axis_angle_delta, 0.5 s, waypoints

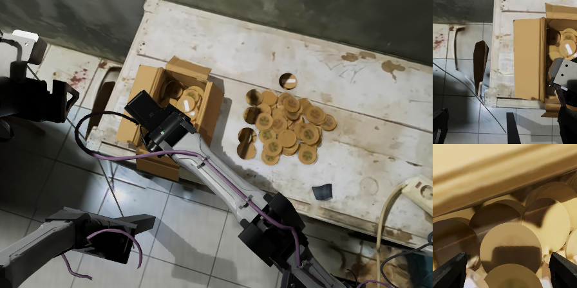R 309 188 65, 27 28 -92, 91 -38 15, 65. L 273 354 311, 48 0 -88, 0 -100 1, 90. Camera 148 3 787, 20 6 -98, 24 -97 -1

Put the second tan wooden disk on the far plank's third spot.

right position: 0.3 0.1 -1.4; rotation: -0.80 -0.12 0.59 0.9; gripper: 6.5
left position: 0.0 0.0 0.0
